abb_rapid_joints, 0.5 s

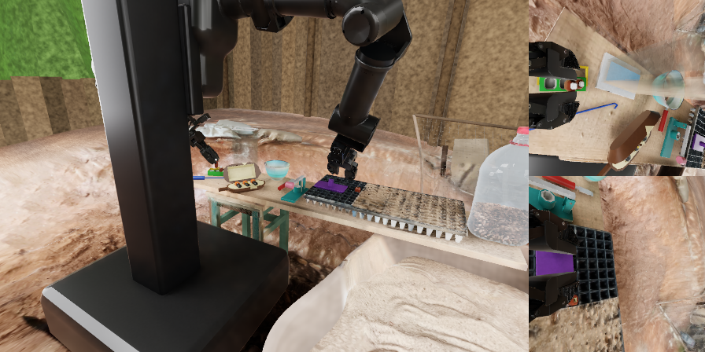R joints 43 -73 18 -106 -77 -17 -9, 307 -394 112, 72 16 -68, 0 -97 -23, 28. L joints 11 51 -21 -99 9 13 -42, 313 225 76, 23 -60 -76, -92 -38 2, 18. Camera -701 -649 447, 82 48 -32, 51 -86 0
T_ROB_R: MoveAbsJ [42.6,-73.1,17.7,-106.1,-77.4,-17.5,-9.2], vmax, fine, tool0;
T_ROB_R: g_MoveTo 27.8;
T_ROB_L: MoveAbsJ [11.3,51.3,-20.7,-99.5,8.7,12.8,-42.2], vmax, fine, tool0;
T_ROB_L: g_MoveTo 18.2;

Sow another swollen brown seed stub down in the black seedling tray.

T_ROB_R: MoveAbsJ [45.1,-64.0,17.0,-106.7,-76.3,-22.1,2.4], vmax, fine, tool0;
T_ROB_R: g_MoveTo 28.3;
T_ROB_L: MoveAbsJ [13.5,51.3,-17.0,-101.7,18.6,14.7,-47.5], vmax, fine, tool0;
T_ROB_L: g_MoveTo 0.0;
